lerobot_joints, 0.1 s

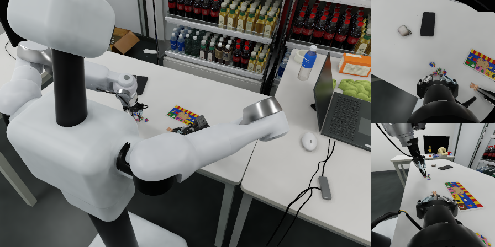R joints 26 54 -114 88 77 24 -13, 471 5 9, 21 84 -49, 97 -24 0, 10. L joints -18 -43 75 -110 -152 -6 -75, 451 195 20, 24 11 -97, 42 -91 0, 25. Camera -308 -466 978, 62 32 -71, 46 -89 0
{"right_j1.pos": 25.9, "right_j2.pos": 54.2, "right_j3.pos": -113.6, "right_j4.pos": 87.6, "right_j5.pos": 76.9, "right_j6.pos": 23.7, "right_j7.pos": -13.4, "right_grip.pos": 11, "left_j1.pos": -18.4, "left_j2.pos": -42.8, "left_j3.pos": 75.0, "left_j4.pos": -110.3, "left_j5.pos": -152.2, "left_j6.pos": -5.6, "left_j7.pos": -74.9, "left_grip.pos": 28}

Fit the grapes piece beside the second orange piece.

{"right_j1.pos": 25.9, "right_j2.pos": 54.2, "right_j3.pos": -113.6, "right_j4.pos": 87.6, "right_j5.pos": 76.9, "right_j6.pos": 23.7, "right_j7.pos": -13.4, "right_grip.pos": 11, "left_j1.pos": -18.6, "left_j2.pos": -42.4, "left_j3.pos": 75.0, "left_j4.pos": -110.6, "left_j5.pos": -152.1, "left_j6.pos": -5.1, "left_j7.pos": -74.8, "left_grip.pos": 28}
